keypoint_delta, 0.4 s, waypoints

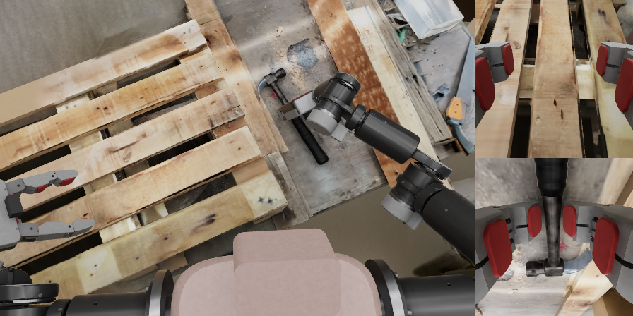R 149 1197 541, -17 94 29, -88 -2 -47, 30. L -375 980 215, 70 64 32, 40 2 -92, 106. Camera 1213, -1 95 31, 100 1 0

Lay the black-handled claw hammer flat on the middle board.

R500504498487500493513500507 L500500500501500500499501500
